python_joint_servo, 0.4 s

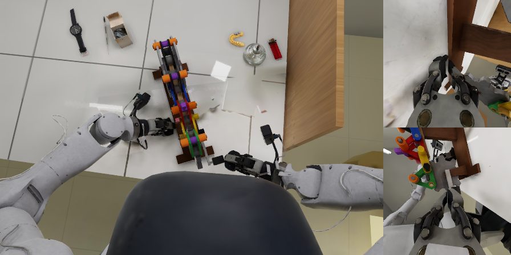R joints 19 -48 -76 -114 63 -41 -9, 290 -81 136, 26 88 -39, -12 -37 -92, 0. L joints 59 -50 -32 -78 -25 4 -32, 396 106 8, 27 -73 -62, 22 -58 78, 0. Camera 177 14 1030, 21 2 -98, 11 -99 0
right.servo_j([0.333, -0.837, -1.333, -1.995, 1.107, -0.708, -0.153])
right.gripper.move(0.000)
left.servo_j([1.024, -0.866, -0.563, -1.366, -0.430, 0.074, -0.565])
left.gripper.move(0.000)

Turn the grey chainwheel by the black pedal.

left.servo_j([1.017, -0.885, -0.561, -1.367, -0.429, 0.078, -0.561])
